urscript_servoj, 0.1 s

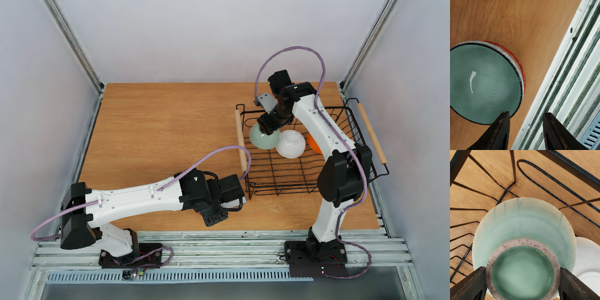R joints 19 106 101 -68 -5 -17, 392 -161 177, 25 17 -95, 58 -81 1, 53. L joints -73 85 73 -66 -6 -5, 101 22 153, 15 -16 -98, -92 -37 -8, 28. Camera -151 2 941, 51 -1 -86, -1 -100 1
servoj([0.3269, 1.8521, 1.7676, -1.1795, -0.0828, -0.2967]) # right
rq_move(109) # right
servoj([-1.2802, 1.4919, 1.2801, -1.1582, -0.1020, -0.0826]) # left
rq_move(179) # left

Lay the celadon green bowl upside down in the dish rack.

servoj([0.3424, 1.8725, 1.6104, -0.9650, -0.0836, -0.2798]) # right
rq_move(124) # right
servoj([-1.2807, 1.5496, 1.1503, -1.0048, -0.1378, -0.0675]) # left
rq_move(178) # left
